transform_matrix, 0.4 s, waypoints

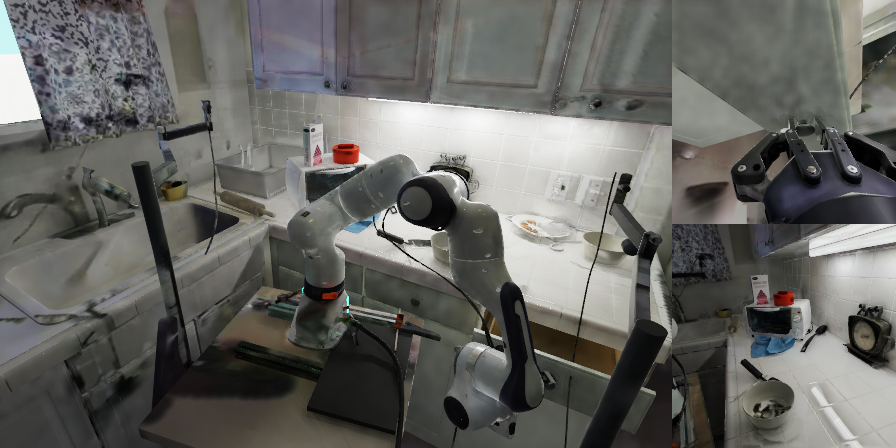R -52 -624 -126, 68 -68 -26, -12 -46 88, 33. Camera -877 -304 676, 86 26 -44, 29 -96 0
matrix: 0.722 -0.122 0.681 -0.052 0.569 -0.456 -0.684 -0.624 0.394 0.882 -0.260 -0.126; gripper: 0.033

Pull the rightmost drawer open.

matrix: 0.727 -0.116 0.677 -0.143 0.564 -0.460 -0.685 -0.608 0.391 0.880 -0.269 -0.132; gripper: 0.000
